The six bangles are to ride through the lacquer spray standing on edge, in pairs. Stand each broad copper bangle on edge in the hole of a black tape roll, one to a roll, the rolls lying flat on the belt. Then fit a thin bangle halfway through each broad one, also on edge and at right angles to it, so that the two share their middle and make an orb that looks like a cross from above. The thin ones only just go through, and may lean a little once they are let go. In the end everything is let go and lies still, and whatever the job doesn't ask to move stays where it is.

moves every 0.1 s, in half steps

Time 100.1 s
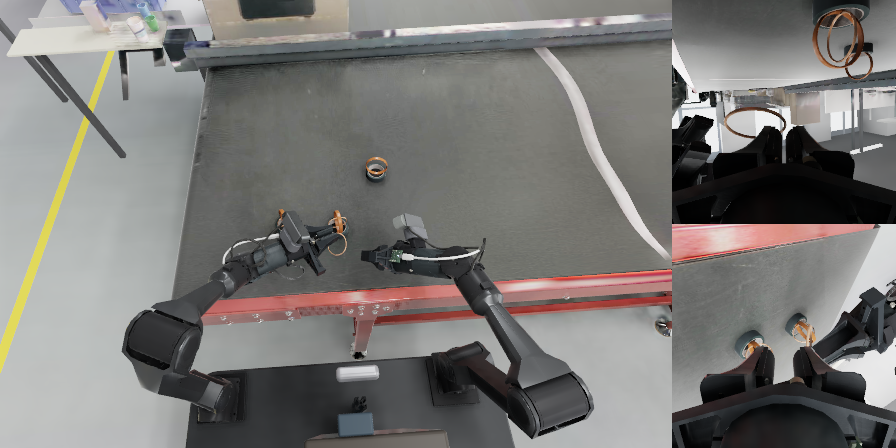C561 R516697343429561535431431479016 L494696356584523549451496587003

R463496470487486515500 L506512475487512487499
R471494471489488515500 L508516481487510489499
R477492472489490513500 L507518487487508491499
R479492472489490513500 L507518491487506491499
R479492470489490511500 L505516494489502491499
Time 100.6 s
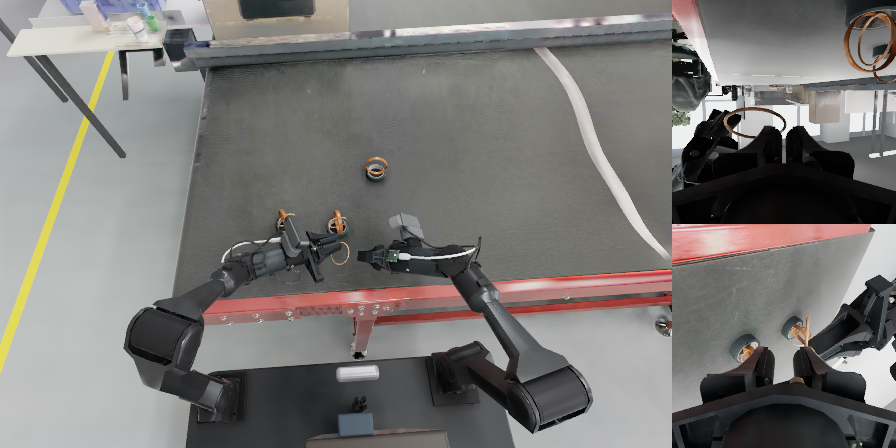C561 R514697343427560533432430479016 L496697351590522539460501592003

R479492470489490511500 L506514499489500491499
R483494470489490511500 L510516503489500493499
R486496475491492507500 L508518505491498493499
R492498481494494503500 L505514507491496493499
R497502490 L505506507493496493499
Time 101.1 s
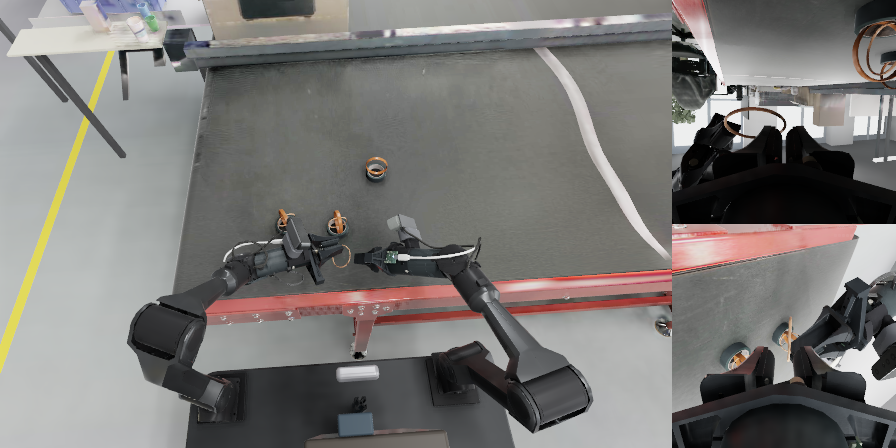C561 R512696341424558529436426479016 L497699350590522536462503592003

R499502494 L503504506493496493499
R500500496 L503504508495496493499
L503504508495496493499
L501502508495496493499
L501498506497496494499
